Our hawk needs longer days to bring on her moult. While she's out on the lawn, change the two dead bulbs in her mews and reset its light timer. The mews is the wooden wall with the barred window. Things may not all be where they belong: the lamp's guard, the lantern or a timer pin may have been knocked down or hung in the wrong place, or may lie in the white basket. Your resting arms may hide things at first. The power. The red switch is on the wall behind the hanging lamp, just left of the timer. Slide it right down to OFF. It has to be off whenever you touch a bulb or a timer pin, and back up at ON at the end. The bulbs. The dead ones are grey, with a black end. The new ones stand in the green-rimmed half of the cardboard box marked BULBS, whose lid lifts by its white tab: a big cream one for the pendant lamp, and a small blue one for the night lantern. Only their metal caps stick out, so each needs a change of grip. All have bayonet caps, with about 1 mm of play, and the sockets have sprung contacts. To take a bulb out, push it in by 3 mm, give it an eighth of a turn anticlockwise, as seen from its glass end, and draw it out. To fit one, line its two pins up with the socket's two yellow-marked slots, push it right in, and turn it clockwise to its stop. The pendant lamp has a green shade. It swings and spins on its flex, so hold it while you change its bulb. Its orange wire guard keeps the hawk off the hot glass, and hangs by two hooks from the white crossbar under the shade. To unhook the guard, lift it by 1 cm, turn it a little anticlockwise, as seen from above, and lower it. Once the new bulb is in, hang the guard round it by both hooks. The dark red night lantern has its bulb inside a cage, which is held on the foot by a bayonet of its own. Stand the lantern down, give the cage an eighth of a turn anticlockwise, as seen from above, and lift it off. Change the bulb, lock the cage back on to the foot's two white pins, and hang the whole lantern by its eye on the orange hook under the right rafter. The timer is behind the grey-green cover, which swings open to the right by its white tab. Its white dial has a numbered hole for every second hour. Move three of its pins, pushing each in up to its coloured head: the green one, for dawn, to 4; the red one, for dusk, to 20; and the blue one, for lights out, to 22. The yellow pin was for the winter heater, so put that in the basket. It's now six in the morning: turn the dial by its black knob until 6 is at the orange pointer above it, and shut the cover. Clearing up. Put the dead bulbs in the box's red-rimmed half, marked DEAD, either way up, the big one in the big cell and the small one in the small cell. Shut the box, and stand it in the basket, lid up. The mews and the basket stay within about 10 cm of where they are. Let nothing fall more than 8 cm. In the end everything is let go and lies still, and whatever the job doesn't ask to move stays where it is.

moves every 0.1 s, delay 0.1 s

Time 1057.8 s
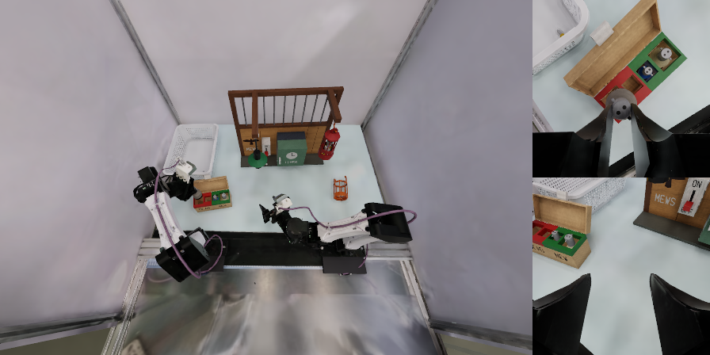C559 R495690336446501584584502554062 L415692352539568562583502445019

L495513503500499497490
L498515503501500497490
L499516503501501497490
L498514503501500497490
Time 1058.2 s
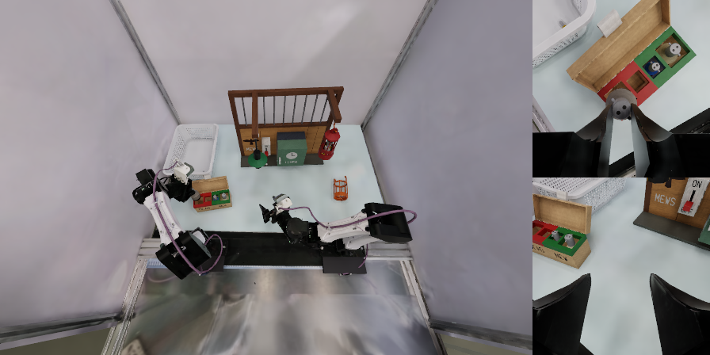C559 R495690336446501584584502554062 L413695352538569562584501447019

L498512503
L498512503
L499513503
L499511503
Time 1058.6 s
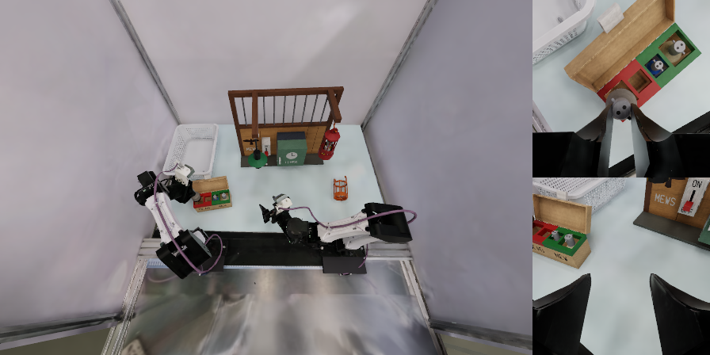C559 R495690336446501584584502554062 L412698352538568562585501447019

L499508503
L500506503
L500505503
L501505502501501497490
